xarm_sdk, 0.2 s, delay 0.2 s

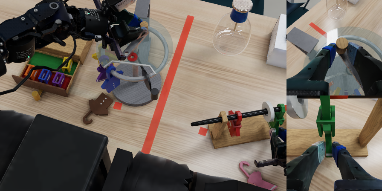R 322 -270 48, 77 43 -47, 48 -88 0, 8. L 396 70 194, 54 -67 -50, -78 -63 0, 17. Camera -49 -77 800, 43 14 -89, 31 -95 0
right.set_servo_cartesian([321.7, -270.2, 47.7, -179.4, -61.8, 28.3])
right.set_gripper_position(72)
left.set_servo_cartesian([395.6, 70.1, 194.0, 179.8, -59.7, -50.8])
left.set_gripper_position(157)

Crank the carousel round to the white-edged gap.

right.set_servo_cartesian([320.6, -271.6, 46.6, -179.7, -61.5, 28.4])
right.set_gripper_position(212)
left.set_servo_cartesian([396.5, 86.4, 194.8, 179.8, -59.7, -50.7])
left.set_gripper_position(0)
